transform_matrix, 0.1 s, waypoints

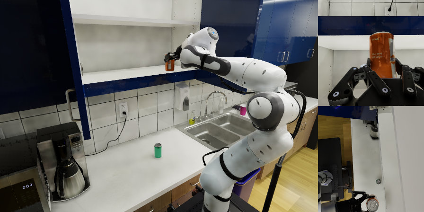R 527 -141 740, 90 -2 -43, 2 100 1, 58. Camera -335 572 866, 75 -55 -36, -59 -81 0
matrix: -0.431 0.021 0.902 0.527 0.016 1.000 -0.015 -0.141 -0.902 0.007 -0.431 0.740; gripper: 0.058

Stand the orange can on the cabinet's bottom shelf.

matrix: -0.429 0.025 0.903 0.590 0.013 1.000 -0.021 -0.142 -0.903 0.002 -0.429 0.737; gripper: 0.018
